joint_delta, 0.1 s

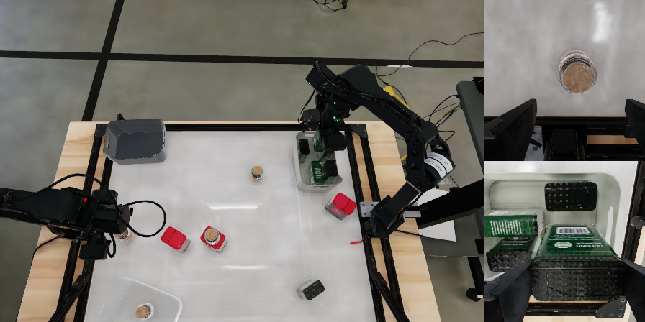R joints -55 100 93 -84 1 -56, 257 -284 170, 0 -2 -100, 100 2 0, 58. L joints -7 57 44 -79 0 -6, -13 342 109, 0 1 -100, -100 1 0, 64. Camera -162 -17 931, 40 -2 -92, -1 -100 2

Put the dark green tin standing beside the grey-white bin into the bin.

R502500498503500503488 L500500500500500500501
